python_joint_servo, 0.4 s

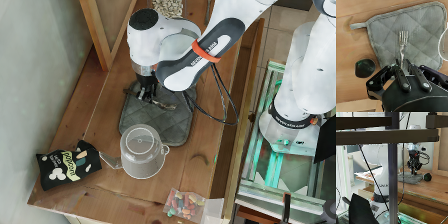R joints 11 -4 0 -151 0 144 18, 416 80 36, -2 0 -100, 12 99 0, 23. Camera 172 698 1122, 14 -47 -87, -96 -29 0
arm.servo_j([0.196, -0.077, -0.006, -2.627, 0.006, 2.519, 0.313])
arm.gripper.move(0.023)

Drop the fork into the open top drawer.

arm.servo_j([0.197, -0.065, -0.001, -2.646, 0.009, 2.573, 0.317])
arm.gripper.move(0.024)
